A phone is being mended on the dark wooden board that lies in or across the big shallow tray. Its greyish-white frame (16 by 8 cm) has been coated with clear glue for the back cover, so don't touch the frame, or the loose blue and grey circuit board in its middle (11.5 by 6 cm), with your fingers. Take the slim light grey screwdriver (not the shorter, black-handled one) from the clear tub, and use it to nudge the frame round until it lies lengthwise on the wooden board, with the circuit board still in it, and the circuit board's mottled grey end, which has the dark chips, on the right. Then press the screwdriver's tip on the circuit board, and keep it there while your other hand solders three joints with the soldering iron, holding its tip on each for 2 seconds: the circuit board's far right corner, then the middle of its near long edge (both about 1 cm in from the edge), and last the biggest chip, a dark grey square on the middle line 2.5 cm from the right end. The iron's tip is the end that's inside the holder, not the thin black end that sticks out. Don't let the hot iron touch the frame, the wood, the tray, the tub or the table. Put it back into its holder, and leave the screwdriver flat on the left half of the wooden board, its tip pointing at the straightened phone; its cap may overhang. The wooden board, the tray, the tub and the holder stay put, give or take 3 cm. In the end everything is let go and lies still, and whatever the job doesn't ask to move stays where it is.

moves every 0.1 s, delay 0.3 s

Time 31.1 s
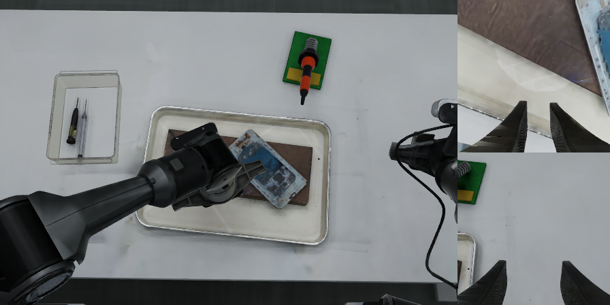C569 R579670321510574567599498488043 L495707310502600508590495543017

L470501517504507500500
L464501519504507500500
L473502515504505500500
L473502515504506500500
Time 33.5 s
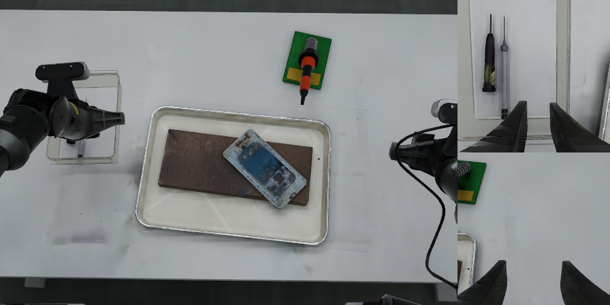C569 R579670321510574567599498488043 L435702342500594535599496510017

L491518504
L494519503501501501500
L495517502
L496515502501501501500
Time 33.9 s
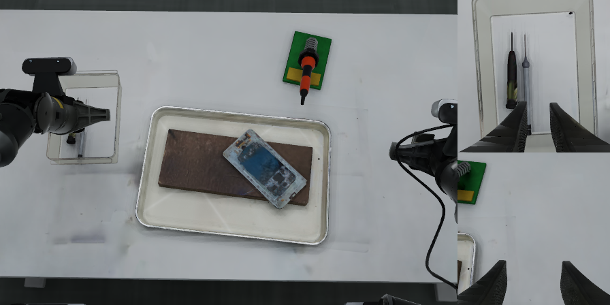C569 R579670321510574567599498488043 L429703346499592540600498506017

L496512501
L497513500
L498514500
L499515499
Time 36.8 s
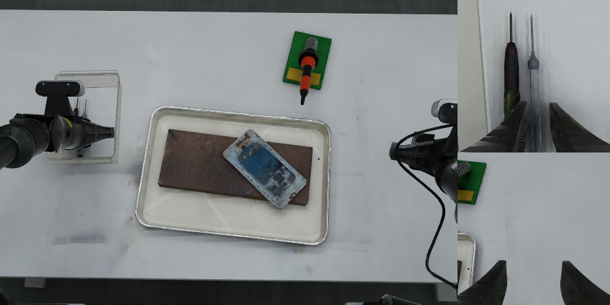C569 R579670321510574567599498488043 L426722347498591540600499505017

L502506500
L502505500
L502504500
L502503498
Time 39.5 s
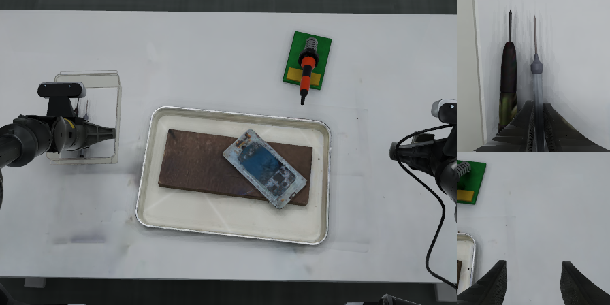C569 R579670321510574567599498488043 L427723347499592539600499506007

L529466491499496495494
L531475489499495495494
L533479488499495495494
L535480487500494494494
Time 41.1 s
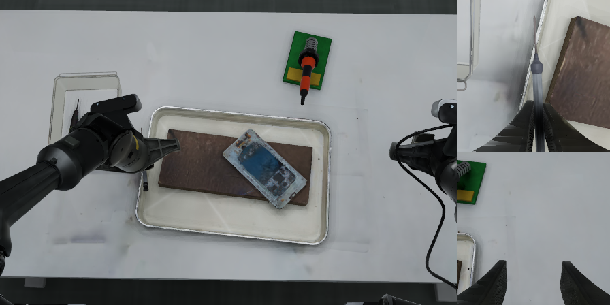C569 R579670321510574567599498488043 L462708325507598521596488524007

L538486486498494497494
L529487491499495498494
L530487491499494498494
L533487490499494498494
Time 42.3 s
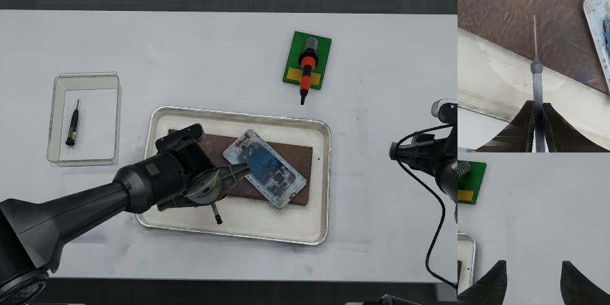C569 R579670321510574567599498488043 L493706308507599510590489542007

L540487486500490497494
L530487491501493497494
L530486491501492497494
L534486491500491497494
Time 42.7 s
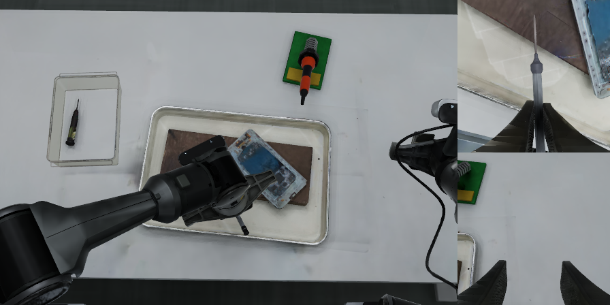C569 R579670321510574567599498488043 L503706303507599508587490548007

L540486488500489496494
L531486491501491497494
L528488492501491497494
L527489494501492497494
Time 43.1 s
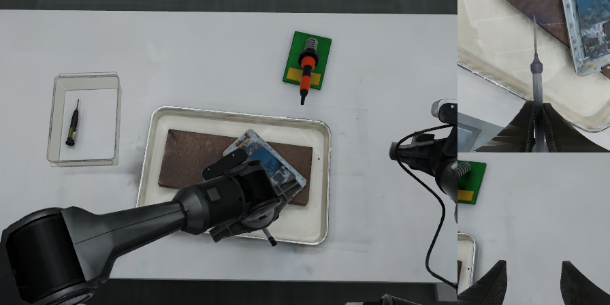C569 R579670321510574567599498488043 L514706298507599507582490556007

L527490495501492497494
L523490496501493497494
L517493499501495499494
L512496502500497500494
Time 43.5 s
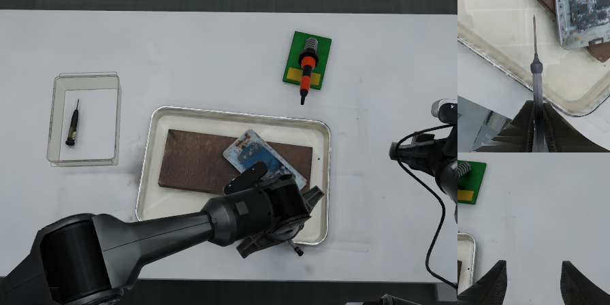C569 R579670321510574567599498488043 L523706293508600506577490564007

L509497504
L508496504501498500494
L508494504
L507493504501498499494
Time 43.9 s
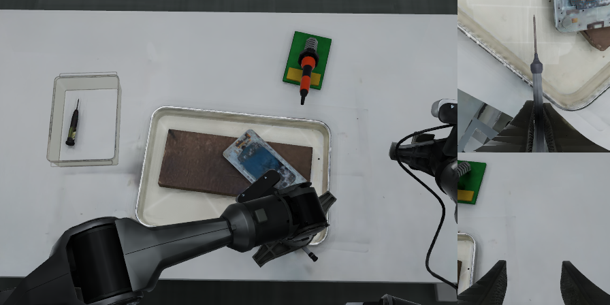C569 R579670321510574567599498488043 L527709291506600505574492567007

L505494505501499499494
L505493505
L504491505
L505488505
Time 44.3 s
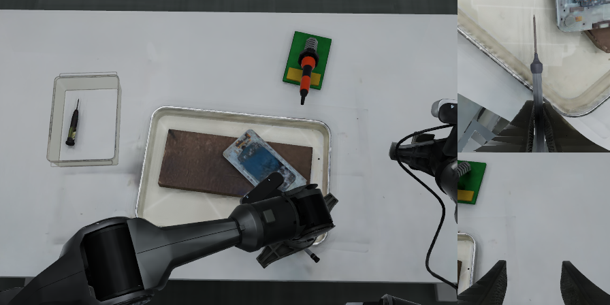C569 R579670321510574567599498488043 L528712291504600504573495568007

L505486505
L505486505
L505486505
L505486505
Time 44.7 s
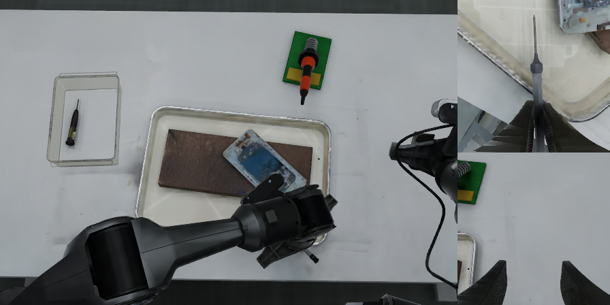C569 R579670321510574567599498488043 L528713291502600503573496568007

L504488504
L502490504
L501493503
L500496503
L499498502
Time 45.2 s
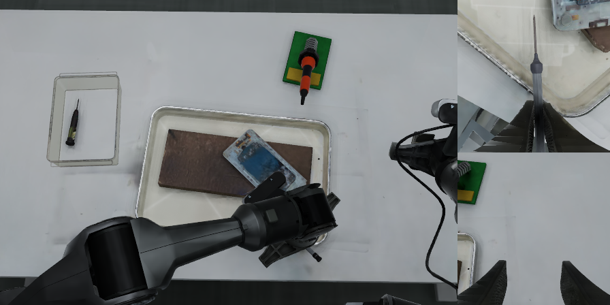C569 R579670321510574567599498488043 L529712291504600504573494568007

hold
hold
hold
hold
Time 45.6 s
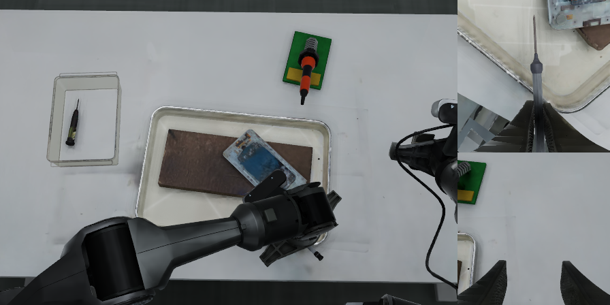C569 R579670321510574567599498488043 L530710291505600505573493568007

hold
L500503501
L501504501
L501506502
L502508504
L502509504
L503509504
L504508503
L504506503
L503505502
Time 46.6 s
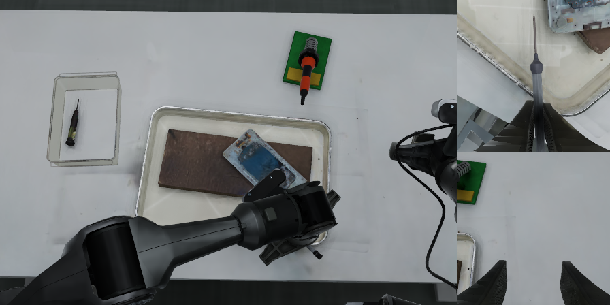C569 R579670321510574567599498488043 L529711292504600505573494568007

L503504502
L503504502
L503504502
L503504502
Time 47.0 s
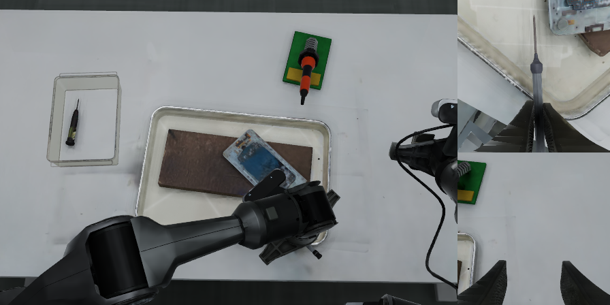C569 R579670321510574567599498488043 L529712292504600505572494569007

L502503501
L502502501
hold
hold
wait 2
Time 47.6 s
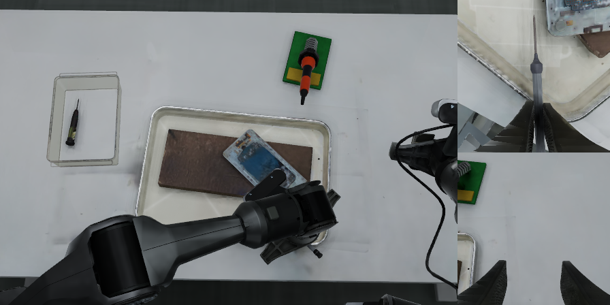C569 R579670321510574567599498488043 L530713293504600505572494569007

L504499503500499498494
L507498506501499496494
L510498508502499494494
L511498508502499494494
L512498508501498493494
L512497509500497493494
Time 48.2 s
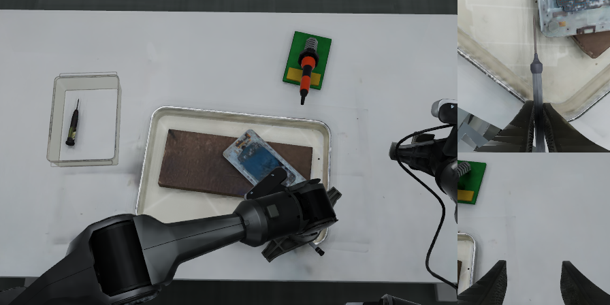C569 R579670321510574567599498488043 L531713294507600506572491569007

L512497511499496492494
L513496511499496491494
L513495512498495490494
L513495512497494490494
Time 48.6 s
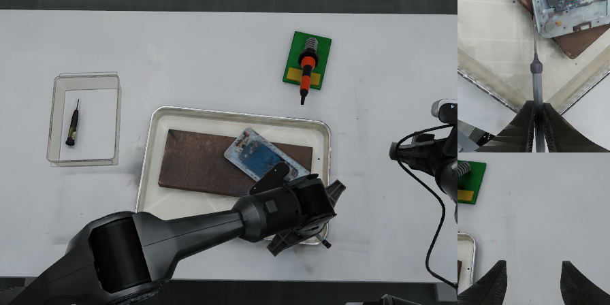C569 R579670321510574567599498488043 L534712297513599508570485570007

L513494513496492489494
L513493514495491488494
L510495509496493491494
L506497504497496495494
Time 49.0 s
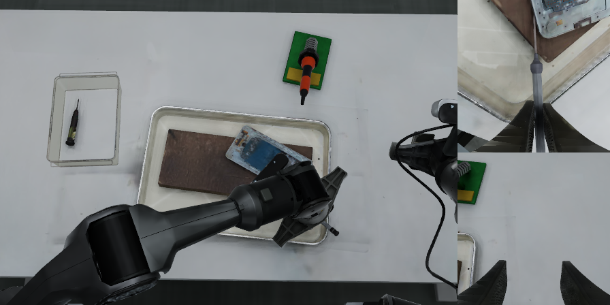C569 R579670321510574567599498488043 L538711302522597508564480574007

L501498497498499499494
L499498494
L500497494
L500496495
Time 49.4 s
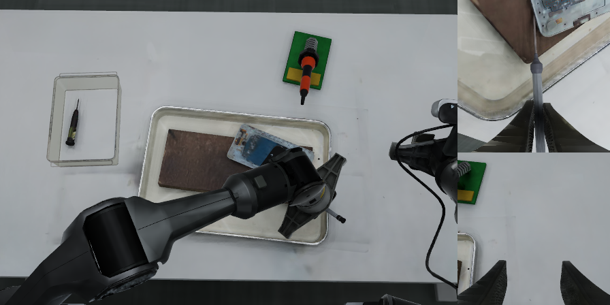C569 R579670321510574567599498488043 L540710305530595507557477579007

L500489496
L500482496499500500494
L497477495500503501494
L494474495501506502494
L490480495503513503494
L488488496504518504494
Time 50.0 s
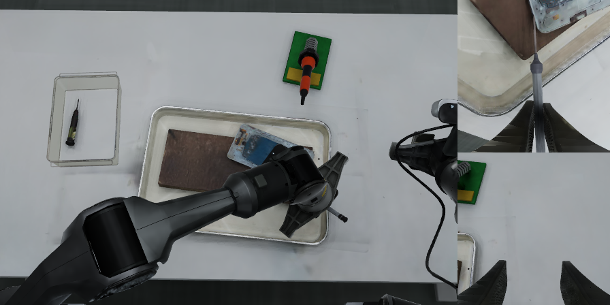C569 R579670321510574567599498488043 L541708305530595507557476578007

L485495497505522504494
L483500497506523505494
L480503498506524506494
L481504498506524506494
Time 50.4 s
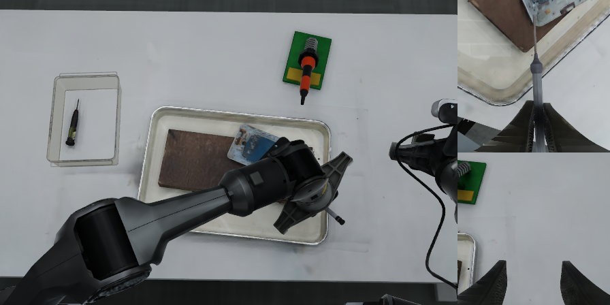C569 R579670321510574567599498488043 L539703304528596506569476569007

L480504500505524505494
L479503501505523505494
L478503503505523505494
L479502503505524504494
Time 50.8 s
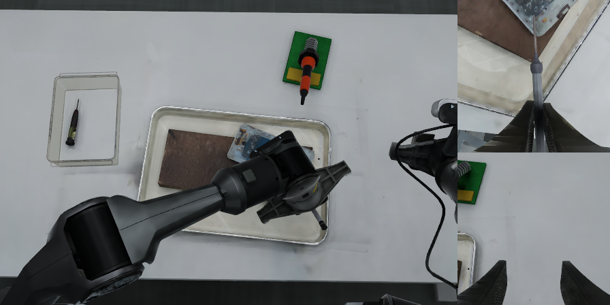C569 R579670321510574567599498488043 L534704305525597505585476546007

L479502504505524504494
L479502505505524504494
L480502506505524504494
L480502507505524503494
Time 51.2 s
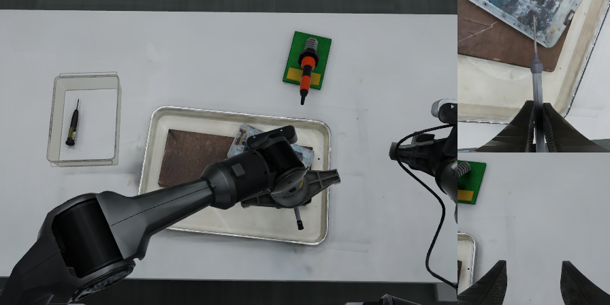C569 R579670321510574567599498488043 L528705307521598505595478521007

L479501509505524503494
L479501510505524503494
L480501511505524502494
L481501512505524502494
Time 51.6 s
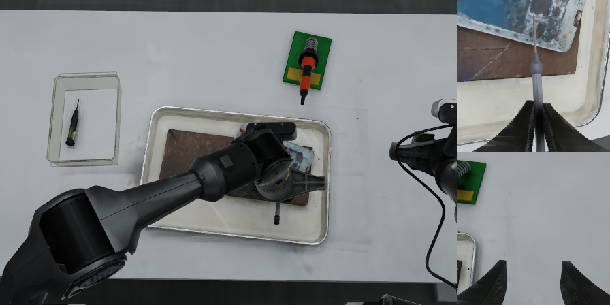C569 R579670321510574567599498488043 L523706310518598505598482493007

L481501513505524502494
L482500513505524502494
L482500514505524502494
L483500515505524502494
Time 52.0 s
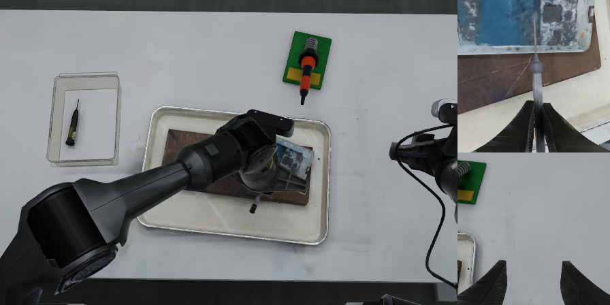C569 R579670321510574567599498488043 L517707315517598505593486466007

L483500516505524501494
L483500517505524501494
L484501517505524501494
L486500517505523501494
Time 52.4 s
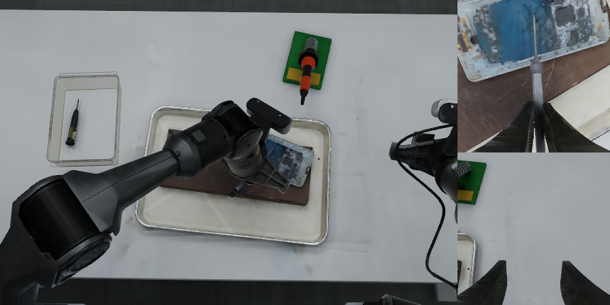C569 R579670321510574567599498488043 L512707320516599506580491441007

L487500518505523501494
L488501519505523501494
L489501520506524501494
L491501521506524501494
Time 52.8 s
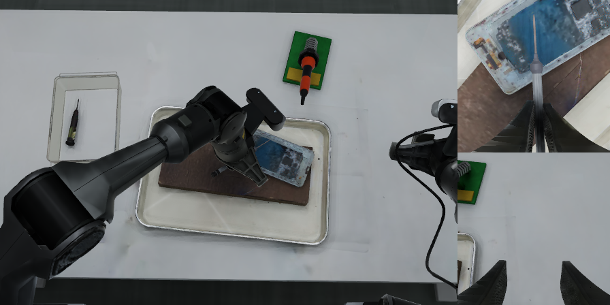C569 R579670321510574567599498488043 L507707327516598508562496421007

L493500521507523500494
L494500522507523500494
L495499522507523500494
L496499523507523501494
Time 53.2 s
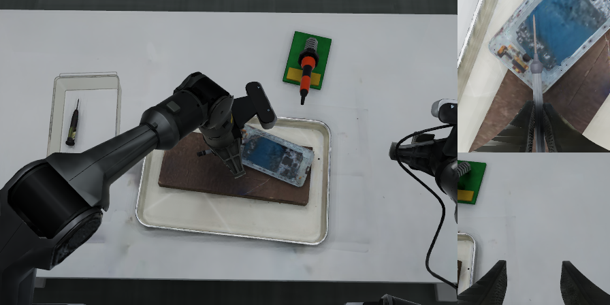C569 R579670321510574567599498488043 L502708333517598509539502408007

L497499522507523501494
L498498522507523501494
L498498521507523501494
L499498521508523501494
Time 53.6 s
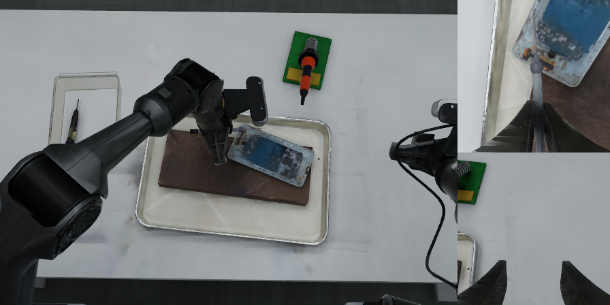C569 R579670321510574567599498488043 L500708341518598512513510401007

L500498520508523501494
L501497520508523501494
L502498519507521501494
L503499517507519501494
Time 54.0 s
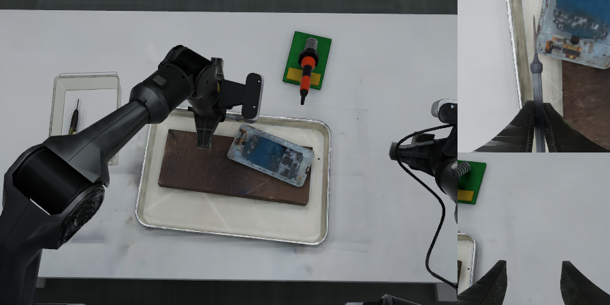C569 R579670321510574567599498488043 L498707348520597516486519403007

L503500510504513500494
L504504505502508499494
L504507502501504499494
L504509502500503498494
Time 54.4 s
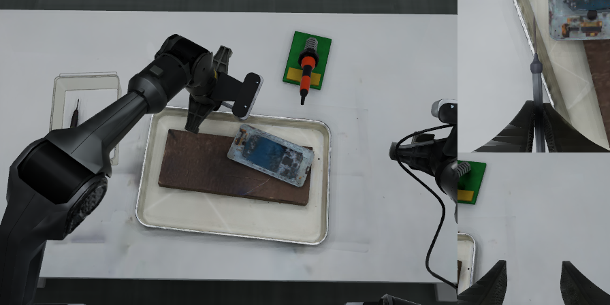C569 R579670321510574567599498488043 L498707354522596519463526411007

L504509501
L503510499
L502509498
L502508498
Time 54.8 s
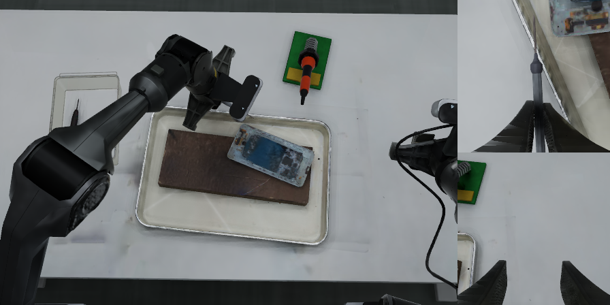C569 R579670321510574567599498488043 L498709355523595519457528414007

L501507496
L501506496
L500505495
L501504495
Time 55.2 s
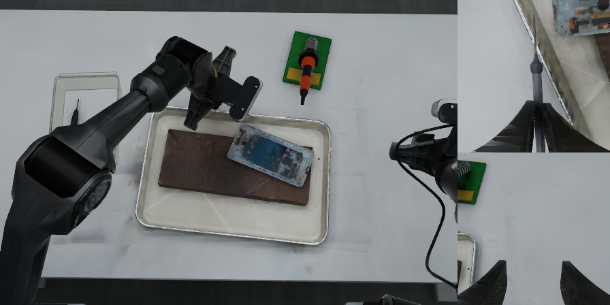C569 R579670321510574567599498488043 L499711356524595520457529415007

L501504495
L501503496
L500503496
L500502498
hold
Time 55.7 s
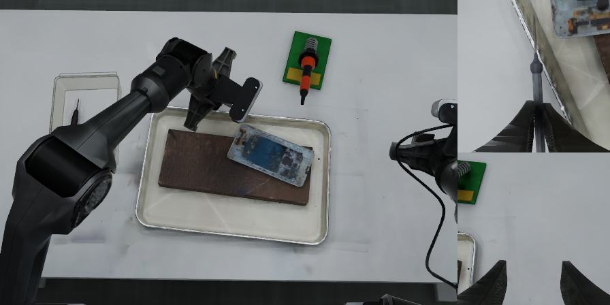C569 R579670321510574567599498488043 L499712356524595519457528414007

hold
hold
L500500501503502503494
L499500502505504505494
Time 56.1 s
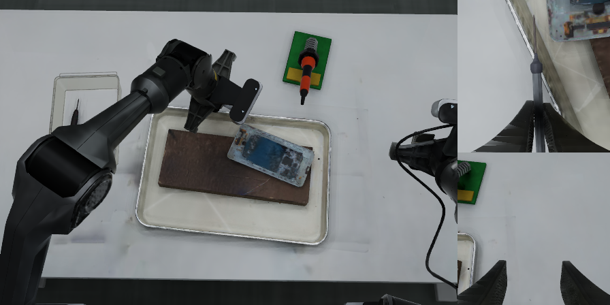C569 R579670321510574567599498488043 L499712355525595518457528414007

L499500502507506507494
L500500502507507508494
L501499502507508508494
L501498502507508507494
L501497502506505505494
L502498502504503503494
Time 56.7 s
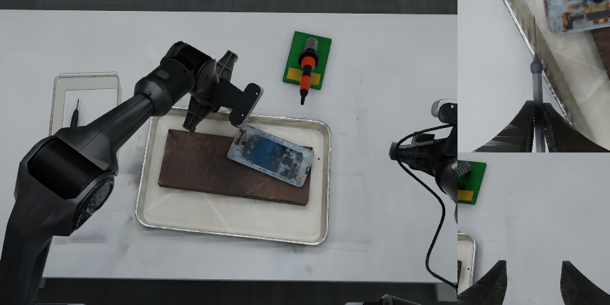C569 R579670321510574567599498488043 L498713356520595522451529418007

L501498501502502502494
L501498500
L498500496498499501494
L494501491493497500494
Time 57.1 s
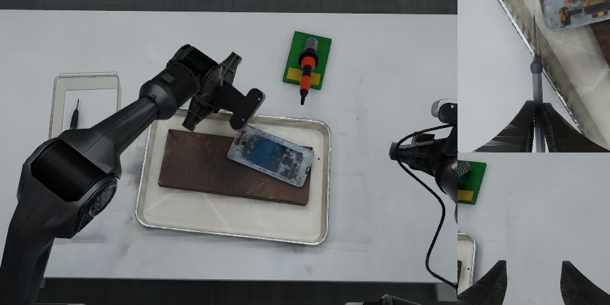C569 R579670321510574567599498488043 L498713356517595525447530421007

L490503487490496500494
L488503485488495500494
L487503485488496501494
L487502484488496501494
L489501484489498502494
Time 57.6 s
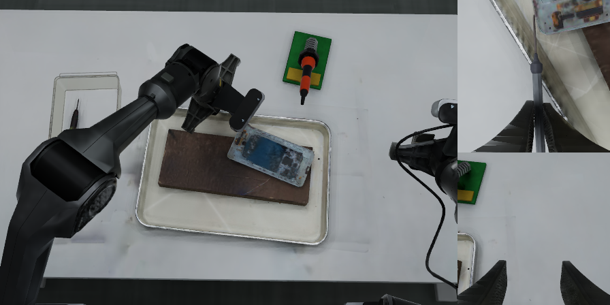C569 R579670321510574567599498488043 L497713355517596521448527419007

L490501484490498502494
R495502505498499501500 L490500484491499502494
R489504510496498502500 L491500484491500502494
R480507518493497503500 L493500487493500502494
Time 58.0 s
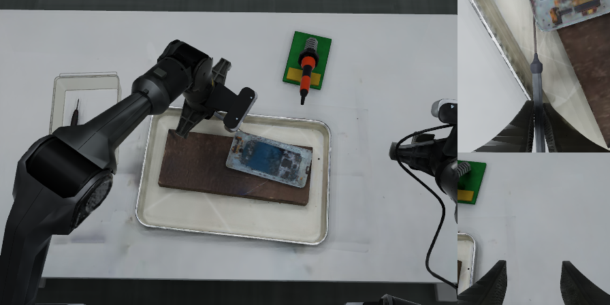C569 R579670321510574567599498488043 L494714351515598511452517414007

R474509524491497504500 L496499491495500501494
R474509523491497504500 L498498494497500501494
R473510524491498503500 L498498497
R471509524492499502500 L498497498499500500494
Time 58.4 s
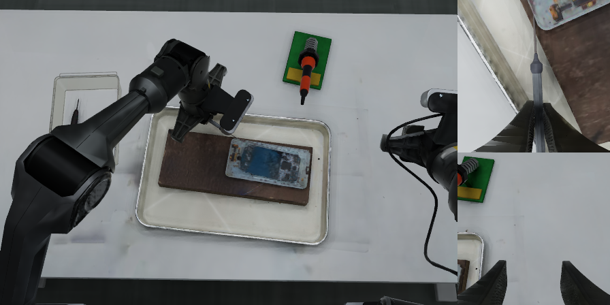C569 R574671325506577563600499491043 L492715347513599504453510413007

R469511526491500501500 L499497500499499499494
R480508517494501500500 L499497500
R481507517495502499500 L499496500
R478508520495502499500 L500495500
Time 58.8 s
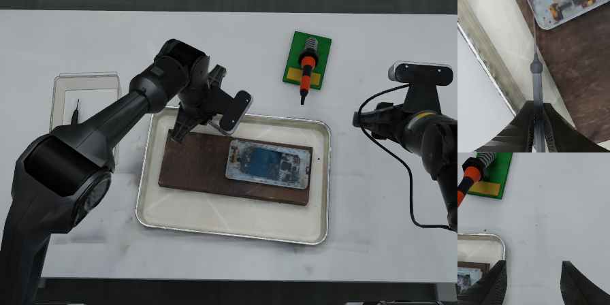C569 R564675335501583555600502494043 L491715347513599503453509412007

R472509525495503499500 L500495500
R471510527496504499500 L500490500501500499494
R471510527497505498500 L501486500
R472510527498506498500 L501483500501500498494
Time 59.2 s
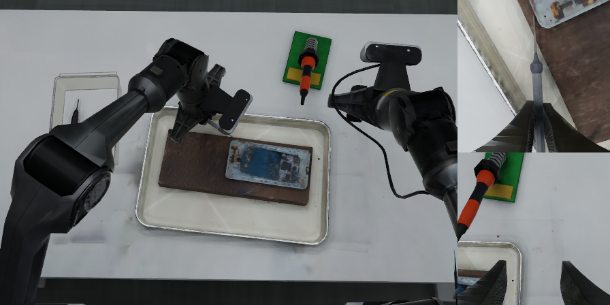C569 R556678342502587550600502493043 L491715347513599503453509412007

R472511527499507498500 L501480495503499498494
R473512527500508498500 L502477490506499499494
R477510524501507498500 L502479488506498500494
R485512520501505498500 L505484484510498501494
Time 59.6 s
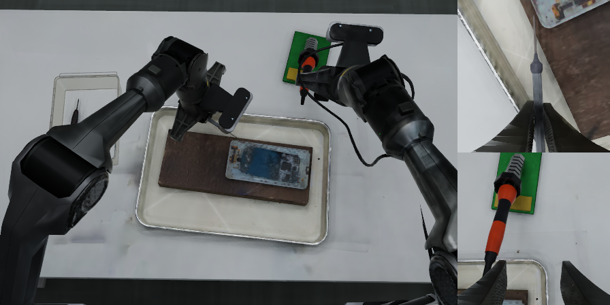C569 R546681352505588547599500489043 L491712347514599504453511412007

R492514515501504498500 L507490481512498501494
R496514512501503498500 L507492481513498501494
R498509509 L507493487510498501494
R498505508 L505496490509499500494
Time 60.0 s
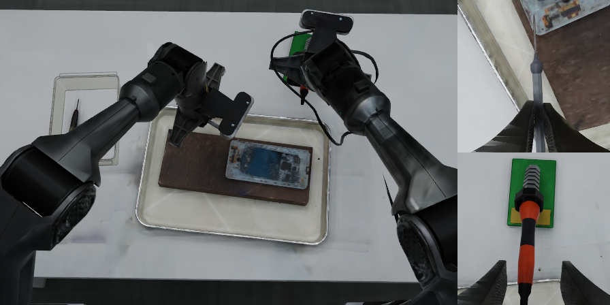C569 R538686360509587548598499482043 L492707343514598511455516412007

R499502506 L504499492507499500494
R499502505 L503501492507499500494
R500501504 L504501493506499500494
R500501503 L504500493506500499494
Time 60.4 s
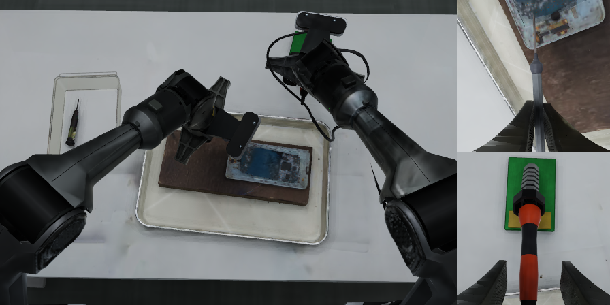C569 R537690363512587547598498480043 L494706338513597522456525414007

R500500503 L503501496505500499494
R500500502 L502503498504500499494
L502501499
R501498501
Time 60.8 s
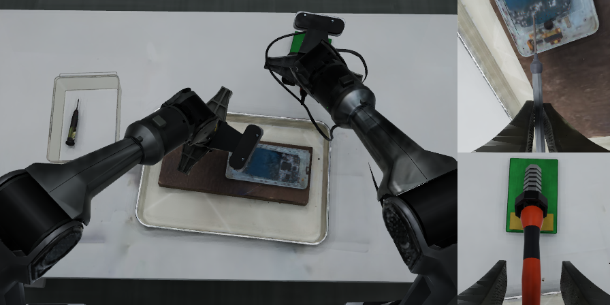C569 R537692363512587547598498480043 L495707335512596527456530415007

R501498501 L501498500
R501498501 L501498500
L501497500
L501497500
